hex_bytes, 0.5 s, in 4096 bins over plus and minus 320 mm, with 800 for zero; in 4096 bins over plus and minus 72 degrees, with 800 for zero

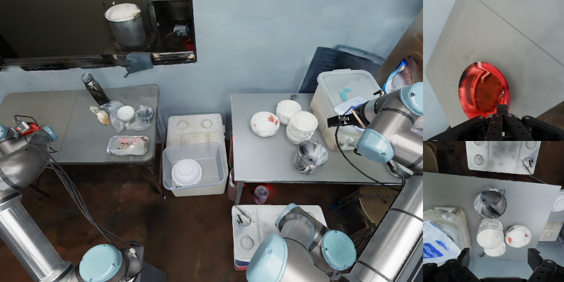R 448 646 512, -4 88 48, -100 0 -7, 87. L -1064 1024 729, -39 81 44, 61 58 -54, 2. Camera 1069, -1 82 57, 100 2 0

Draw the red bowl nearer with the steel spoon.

800800800800800800011800800803800800800FF2
